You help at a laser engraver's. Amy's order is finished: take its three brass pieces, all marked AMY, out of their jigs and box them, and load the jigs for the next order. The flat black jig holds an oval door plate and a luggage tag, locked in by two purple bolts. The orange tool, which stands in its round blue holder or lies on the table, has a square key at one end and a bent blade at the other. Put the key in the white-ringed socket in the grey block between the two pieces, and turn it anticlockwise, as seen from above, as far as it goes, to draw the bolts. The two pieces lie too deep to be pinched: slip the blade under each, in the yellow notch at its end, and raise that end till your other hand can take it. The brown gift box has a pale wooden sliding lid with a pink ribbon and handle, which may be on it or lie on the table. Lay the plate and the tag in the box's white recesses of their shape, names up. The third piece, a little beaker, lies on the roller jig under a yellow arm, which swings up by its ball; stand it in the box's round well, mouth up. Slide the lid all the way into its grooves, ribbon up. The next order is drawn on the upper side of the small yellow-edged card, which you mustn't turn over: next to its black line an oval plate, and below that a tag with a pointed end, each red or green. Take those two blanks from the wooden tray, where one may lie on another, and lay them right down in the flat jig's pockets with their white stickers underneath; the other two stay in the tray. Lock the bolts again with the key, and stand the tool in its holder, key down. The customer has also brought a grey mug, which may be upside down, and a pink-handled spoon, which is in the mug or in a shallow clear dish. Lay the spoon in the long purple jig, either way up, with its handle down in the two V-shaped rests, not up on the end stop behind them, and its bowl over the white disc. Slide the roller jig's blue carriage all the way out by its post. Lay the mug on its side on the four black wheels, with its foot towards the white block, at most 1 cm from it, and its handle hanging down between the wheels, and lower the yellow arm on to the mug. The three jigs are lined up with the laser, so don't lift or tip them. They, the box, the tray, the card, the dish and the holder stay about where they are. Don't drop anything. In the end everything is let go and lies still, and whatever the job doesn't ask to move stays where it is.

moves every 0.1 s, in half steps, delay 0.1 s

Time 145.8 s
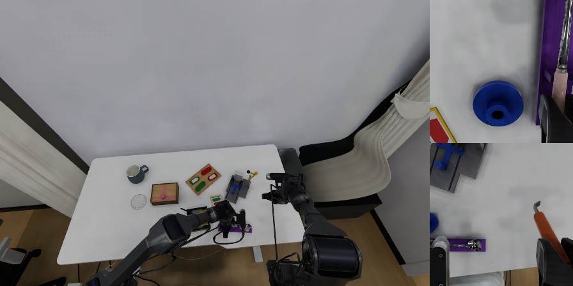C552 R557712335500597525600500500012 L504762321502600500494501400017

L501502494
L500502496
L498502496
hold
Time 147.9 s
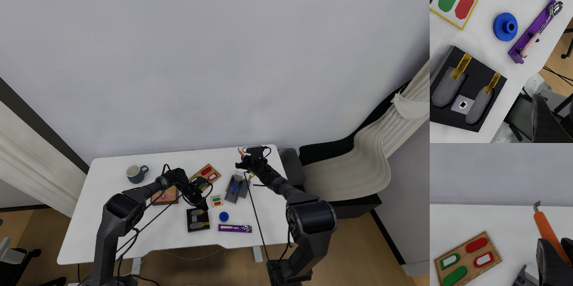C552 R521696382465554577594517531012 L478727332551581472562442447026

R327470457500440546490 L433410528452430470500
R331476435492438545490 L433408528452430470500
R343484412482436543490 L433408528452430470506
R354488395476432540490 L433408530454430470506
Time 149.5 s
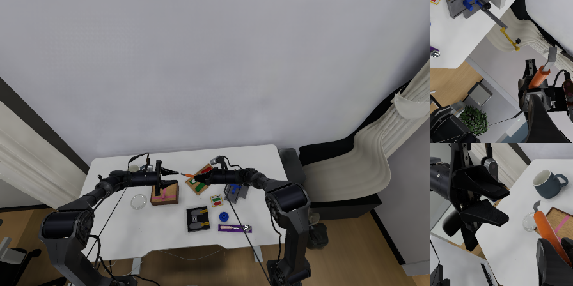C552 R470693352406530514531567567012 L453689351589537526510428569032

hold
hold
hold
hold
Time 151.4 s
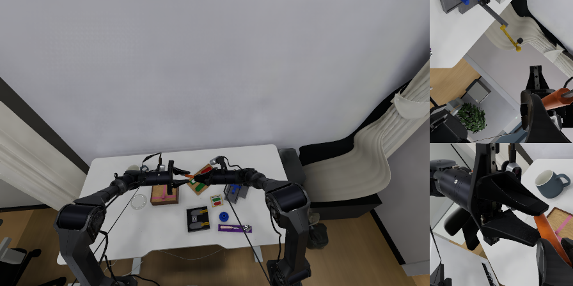C552 R470693352405529513530567568012 L465693354590536525509429570032

L497504506
L496504506
L496502504
L496502504
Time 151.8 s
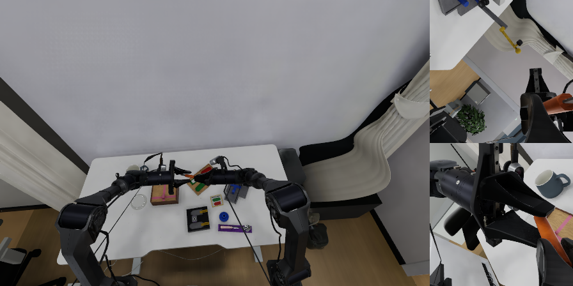C552 R470693352405529513530567568012 L465693354590536526508429570032

L496502502
hold
hold
hold
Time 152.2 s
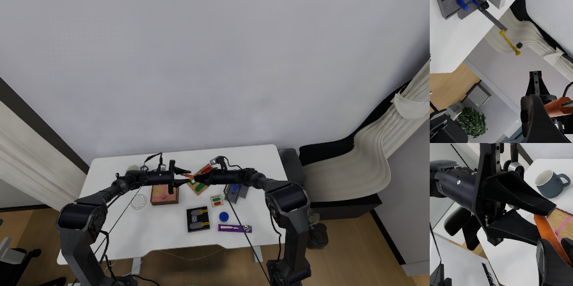C552 R470693352405529513530567568012 L465694355589537527509428569032

L500498500500500500468
L500498498500500500468
L500498498500500500483
L500498500500500500489
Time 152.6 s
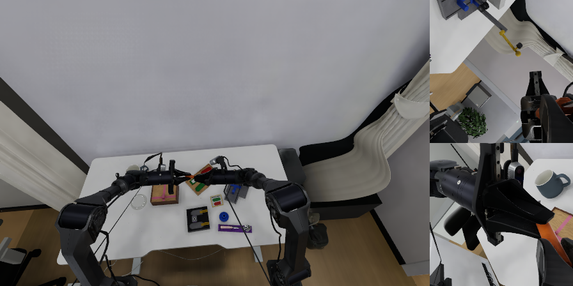C552 R470693352405529513530567568012 L465694355589537527509428569012

L500500500500502500489
L500500500500502500489
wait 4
R500500502500500500514
R500500500500500500514
R500500500500500500510
hold
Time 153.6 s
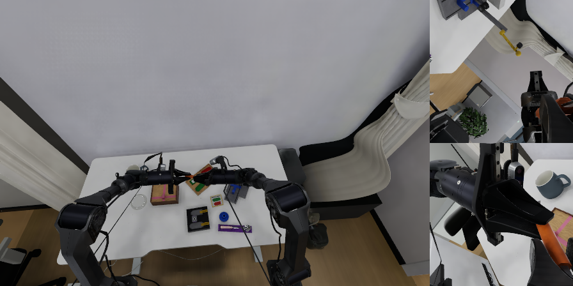C552 R470693352405529513530567568024 L465694355589537527510428569012

hold
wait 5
R528494498 L511528491503504512490
R554486497 L522554482506510525490
R572468504506506499500 L533598467516522548490
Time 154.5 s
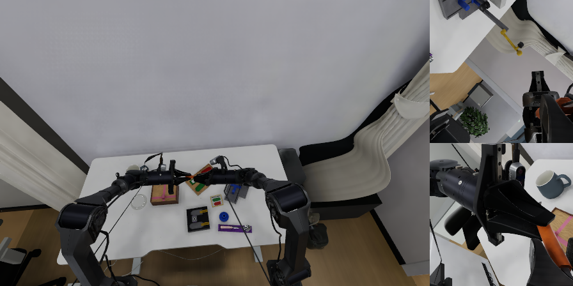C552 R471692352405529513530567568024 L466695354589539526512428568012

R577454515514514497500 L540632455525532564490
R579436541529530494500 L536640455534538573490
R581422565543544490500 L530634456540542574490
R599442589544560480500 L523616466546544570490
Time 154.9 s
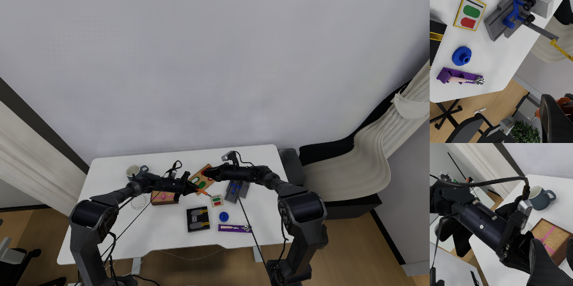C552 R483682355407528525537557573024 L472714347576563517547429553012

R618466602538570473500 L518604473550546567490
R633496606527576470500 L520586482557548561490
R640512604521576468500 L523572488559550555490
R650530581509572465500 L531556493564552550490
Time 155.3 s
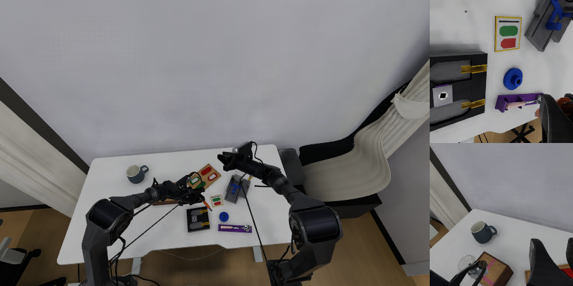C552 R500675371427529561568533565024 L477730342555581518580442518012

R660544558499570462500 L537544495564554546490
R664558528487564461500 L547528496567556540490
R664566506477562460500 L555518495567556534490
R656574479467556463500 L555508493560552527490
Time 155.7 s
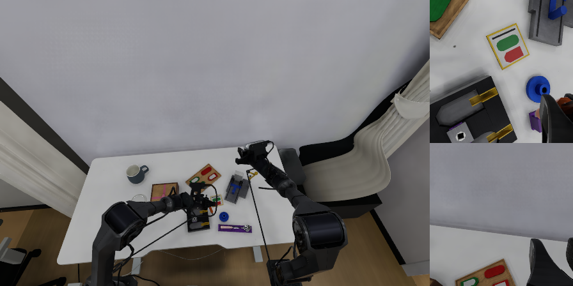C552 R524680381461540583592514536024 L485736340543585531589464474012

R648578460461550465500 L553500492554546521490
R625576444458540472500 L563492485555548515490
R604574435458534476500 L578488479559550509490
R588578413451530482500 L566502480548540504490
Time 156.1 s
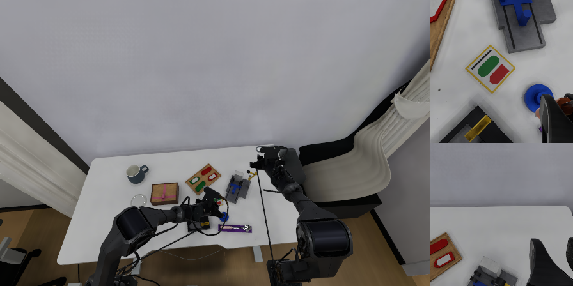C552 R546690376492560580599500510024 L495737338544579542580487441012

R583584393443526483500 L548520484534528503490
R567588369435520490500 L521518494518512500490
R547586353428516498500 L508506501510504499490
R518574355431508506500 L506494503506502497490
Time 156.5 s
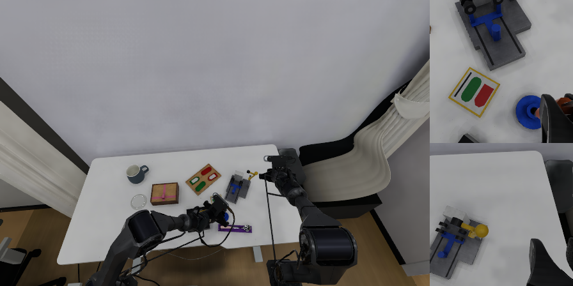C552 R558702360507580559600492499024 L502741335549574547570499428012

R500562361437502511500 L504492502506500497490
R491544391453498514500 L504492502506500497490
R487530413463498513500 L504492502506500497490
R491518445477500508500 L502494502
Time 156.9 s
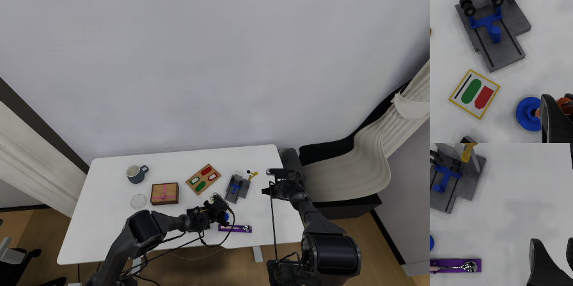C552 R558710341503595532600497500024 L502740336550573548569500428012

R497512466486502505500
R502510478492502501500
R502508482494502501500
R503508484494504501500
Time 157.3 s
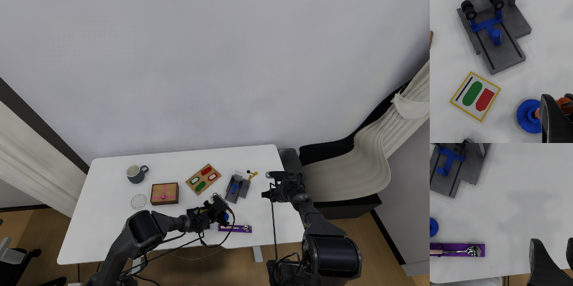C552 R557711337501596527600499501024 L503740336550572549569500428012

R503508484494504501500
R501508486494504501500
R501506490
R500502496
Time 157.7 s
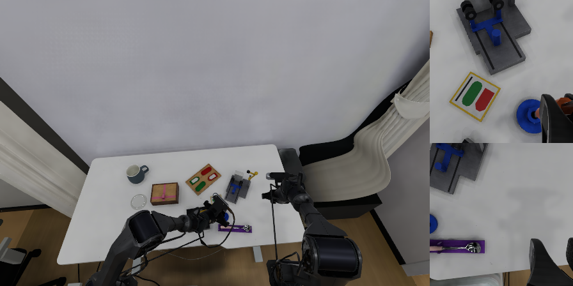C552 R557711336501597525600499501024 L503740336550572549569500428012

hold
hold
hold
hold
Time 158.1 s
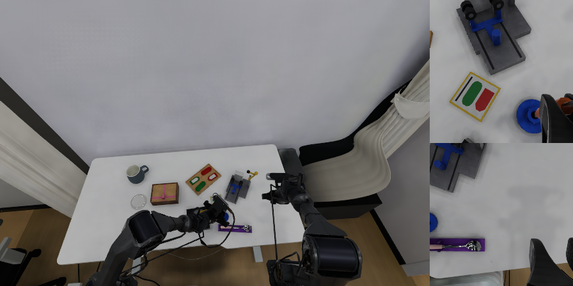C552 R557712335501597524600499500024 L503740336550572549569500428012

L498510502498500498490
L496522504
L496520504
L494518503
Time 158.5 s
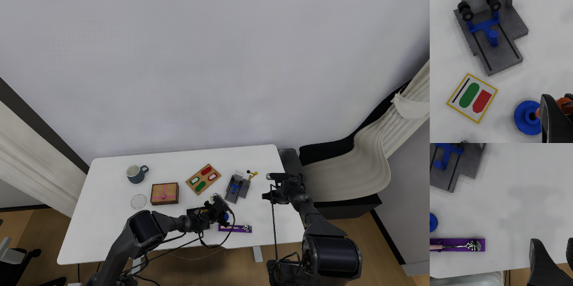C552 R557712335501597524600499500024 L503741335552571548569499427012

L494512505
L494508505
L494508505
L496506504
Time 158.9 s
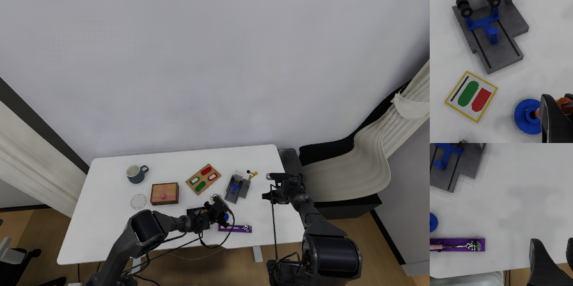C552 R557712335501597524600499500024 L503742335551571548569499427012

L498502504
hold
hold
hold
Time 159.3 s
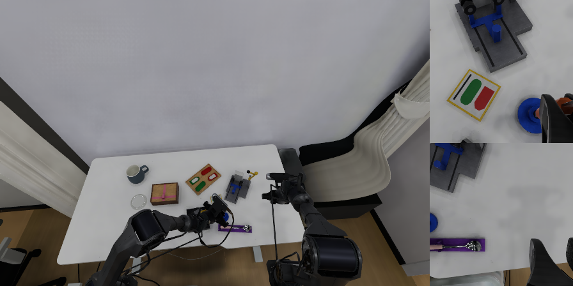C552 R557712335501597524600499500024 L502742336551572548569499428012

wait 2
L504504496
L506508495
L506512495
L508514497
L506512497
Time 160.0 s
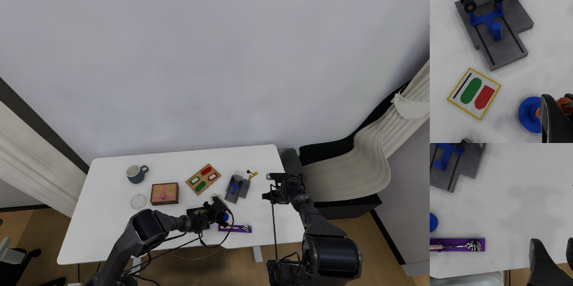C552 R557712335501597524600499500024 L502744336551572548569499428012

L504508496
L504504496
L504500496
L504500496
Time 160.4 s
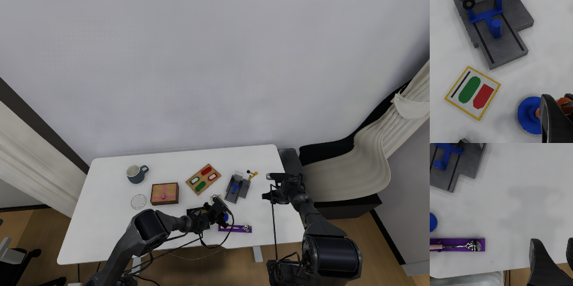C552 R557712335501597524600499500024 L502745336550572548570499428012

L504500496
L504500496
L504498498
L504498498
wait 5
L500504502
L500510504
L500514504
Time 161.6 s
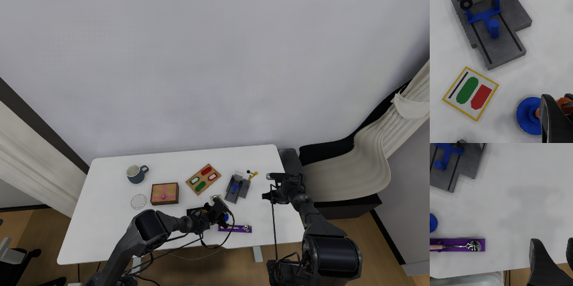C552 R557712335501597524600499500024 L503746335551572548569499428012

L499516506498500500490
L499510506
L497504506
L496502506500500500519
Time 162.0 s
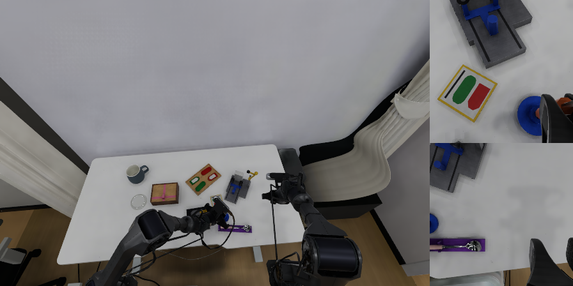C552 R557712335501597524600499500024 L503748335551572547569499428012

L496500506500498500519
L496502506500498502514
L496502506
L494502503
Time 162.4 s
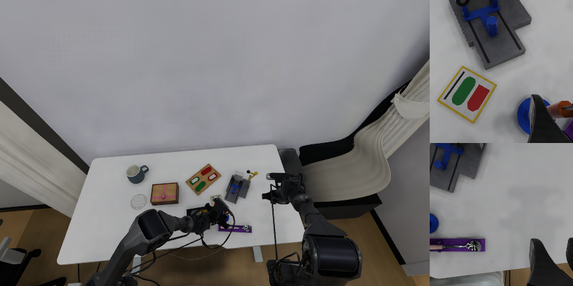C552 R557712335501597524600499500024 L504747336551572547569499428029

L494504501
L494504499
L496504500
L496504498
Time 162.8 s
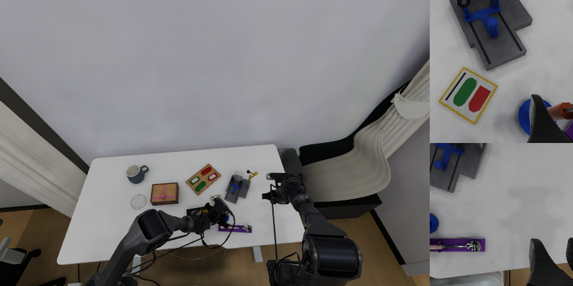C552 R557712335501597524600499500024 L504747336551572548569499428029

hold
hold
hold
L485482485
L471462469
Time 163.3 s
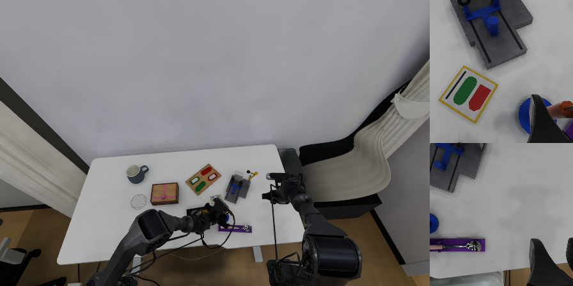C552 R557712335501597524600499500024 L503748336551572548569499428029

L451440468498500502500
L442424475500498500500
L426438522493494507500
L410458565487490515500
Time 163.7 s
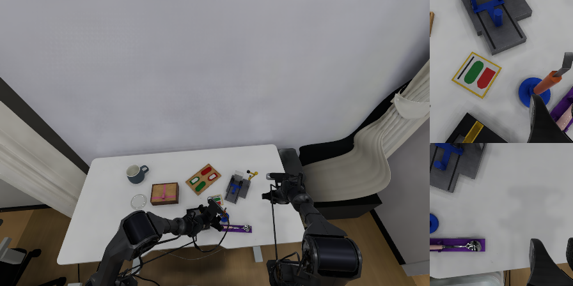C552 R557712335501597524600499500024 L496741331549574546570499428029

L426486590485492517505
L454500596489496513505
L481504579495500508500
L493514556497502506500
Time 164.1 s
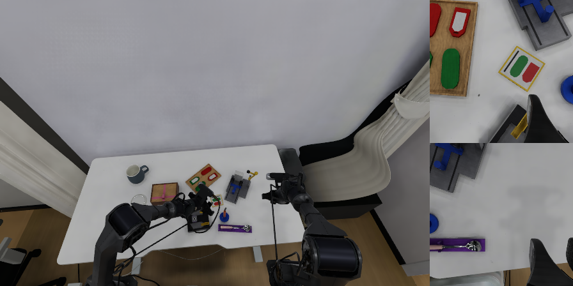C552 R557712335501597524600499500024 L483737346539581543575499434034

L494520550498502504500
L493522556498502504500
L479534586496500504509
L464546613494498505509
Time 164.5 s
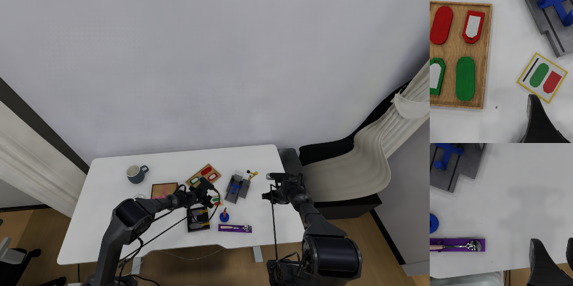C552 R557712335501597524600499500024 L482741355536583542575501433036

L452552618494498505505
L444554610494498505500
L451542580496500506500
L461532559497502506500
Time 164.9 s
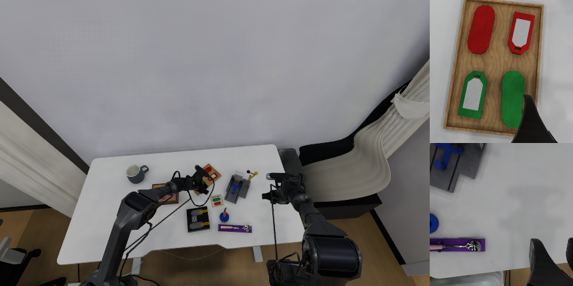C552 R557712335501597524600499500024 L473751374533586540577500436043

L481514531
L495504514
L502498504
L504496502
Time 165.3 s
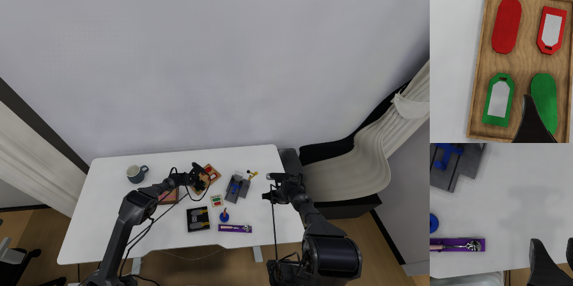C552 R557712335501597524600499500024 L469754379532587538578499437043

L504496502
L504496502
L504496502
L504498500
hold
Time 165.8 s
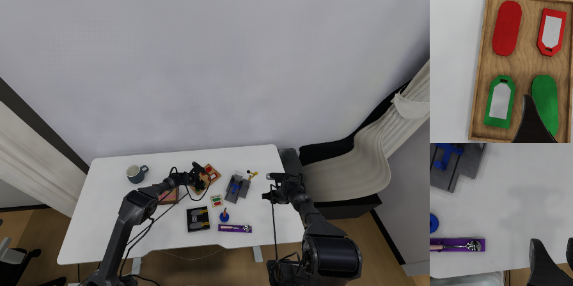C552 R557712335501597524600499500024 L469754380532587539577500436043

hold
hold
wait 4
L508518503500502500500
L515536507
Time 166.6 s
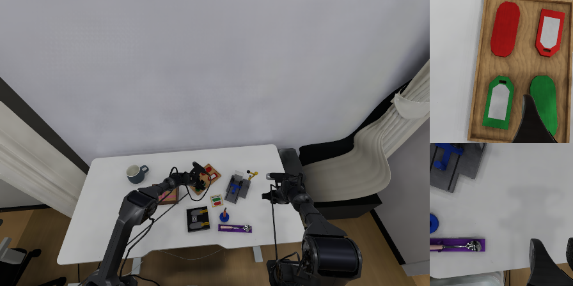C552 R557712335501597524600499500024 L470754380532586539576500435043

L515544507
L513544507498502500500
L508532505
L504522504
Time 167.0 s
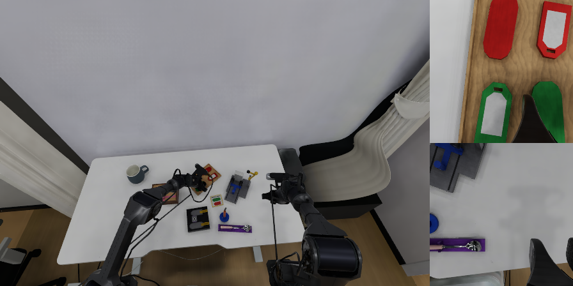C552 R557712335501597524600499500024 L472761381532587537575500434043

L502516504
L502514504
L502508504
L500504502
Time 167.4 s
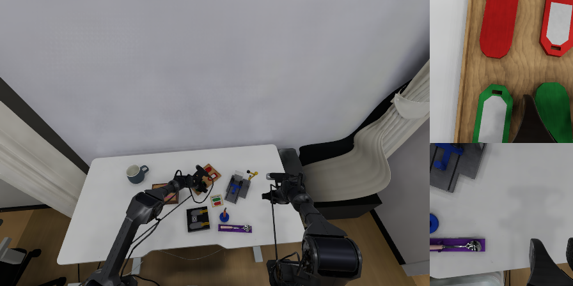C552 R557712335501597524600500500024 L472765381532587537575501433043

L500498504
L500496504
L500498504
L500498504
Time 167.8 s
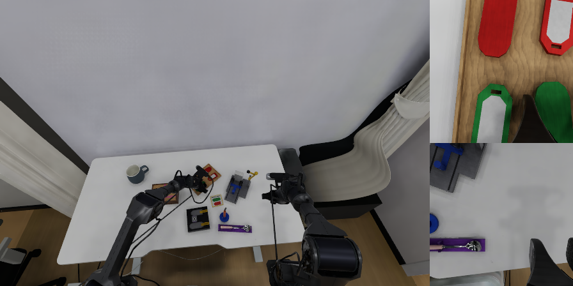C552 R557712335501597524600500500024 L472765381532587537574500433043

L500498504
L500498504
hold
hold
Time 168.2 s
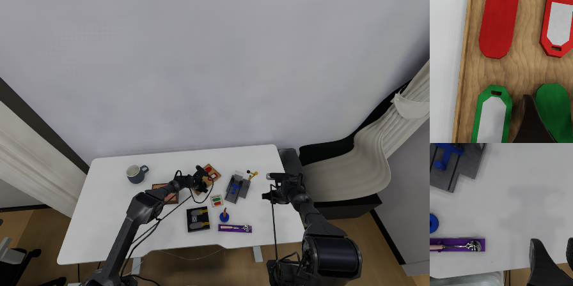C552 R557712335501597524600500500024 L472765381533587537575500434043

hold
L498500500500500500494
L498500500500500500494
L498500500500500500488
L498500500500500500488
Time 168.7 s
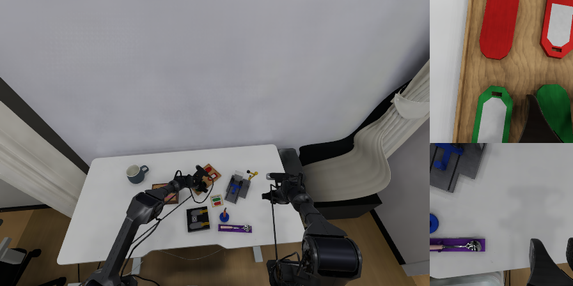C552 R557712335501597524600500500024 L472765381533587537575500434035

L498500500500500500488
L498500500500500500488
L498500500500500500494
L498500500500500500494
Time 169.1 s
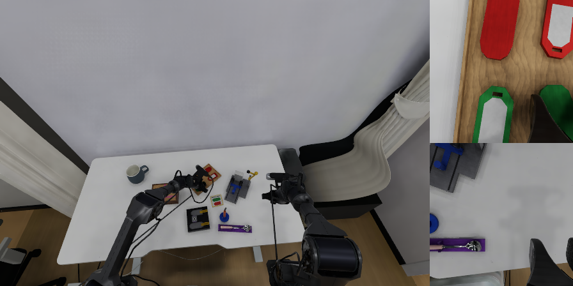C552 R557712335501597524600500500024 L472765381533587537575500434029

L498500500500500500494
L500500498500500500504
hold
hold
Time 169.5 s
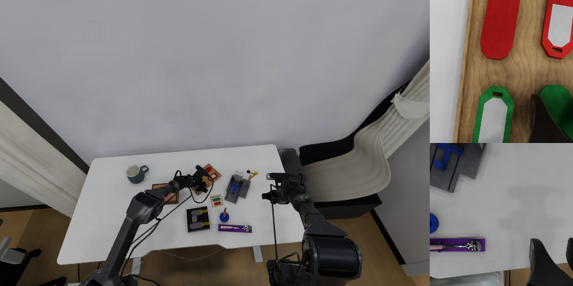C552 R557712335501597524600500500024 L472765381533587538575500434029

L500486498
L500470498
L484454503505500506500
L467438509513500513500
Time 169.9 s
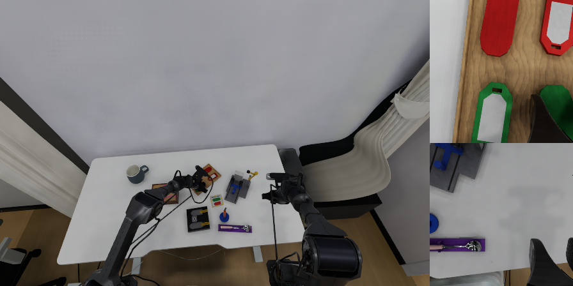C552 R557712335501597524600500500024 L472764380533587537576500434029

L451448512523504518500
L444462515532508521500
L457470506535514515500
L474472496533520509500
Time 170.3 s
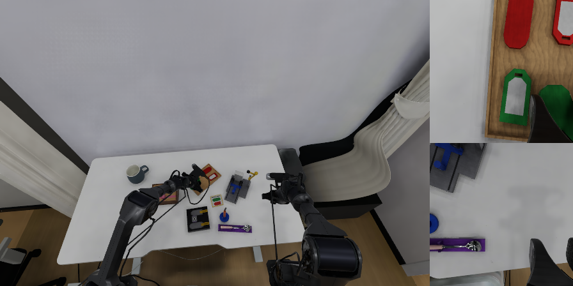C552 R557712335501597524600500500024 L464757381525585546573515433029

L495472490526522500500
L509470485520522496500
L528470460513532489500
L538472435509542485500
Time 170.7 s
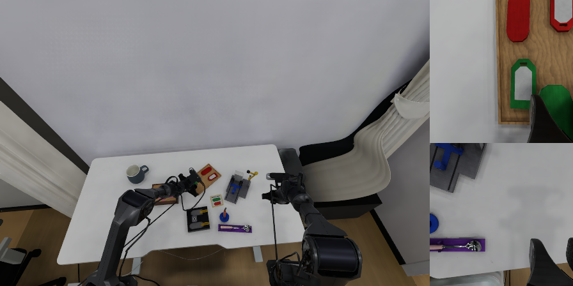C552 R557712335501597524600500500024 L461755377529580553564525427029

L549478400498550478500
L553482378490552475500
L548484362480550474500
L541484355476548478500
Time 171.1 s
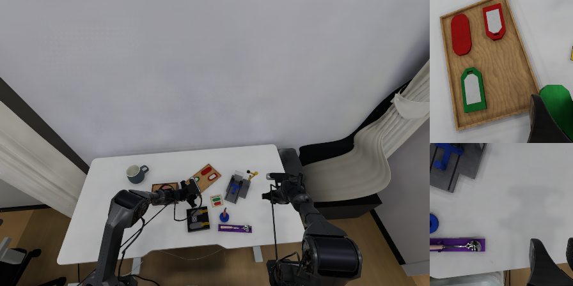C552 R557712335501597524600500500024 L467753363547577544548519414029

L529484352469544481500
L519484351465540483500
L509492368467534487500
L506500384471530489500
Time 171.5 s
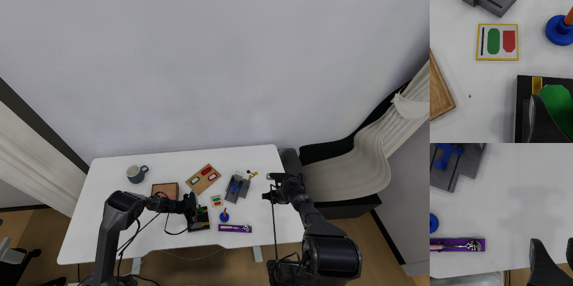C552 R557712335501597524600500500024 L472751338564575517525500403029

L504518428481520492500
L503530460490510495500
L502528482494504497500
L499520492
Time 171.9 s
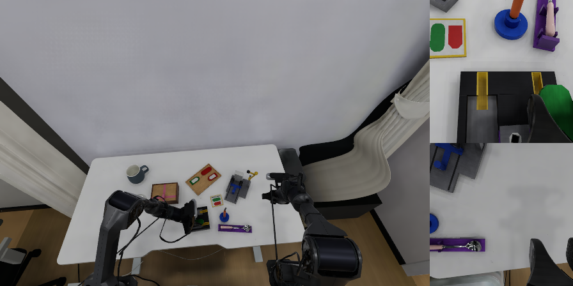C552 R557712335501597524600500500024 L473753324569573499513486402029

L500508498
L502504500
L502504500
L502504500
hold
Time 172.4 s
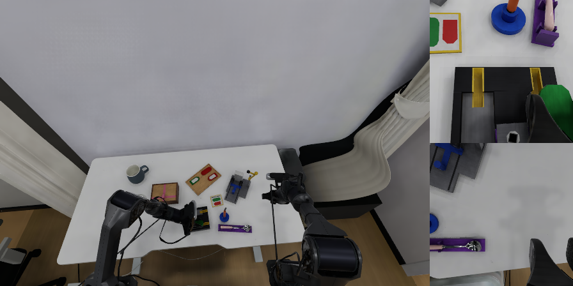C552 R557712335501597524600500500024 L473755323569572498512485402029

hold
hold
hold
hold
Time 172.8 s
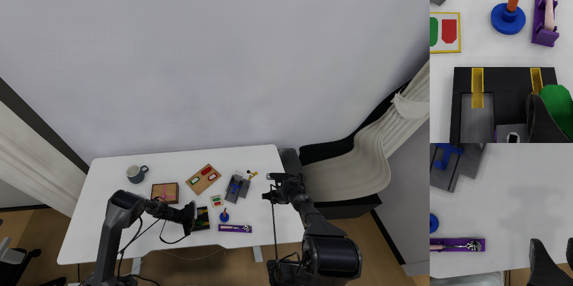C552 R557712335501597524600500500024 L473755323569572498512485402029

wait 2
L502506500
L502512500500498498500
L502510500
L502506502
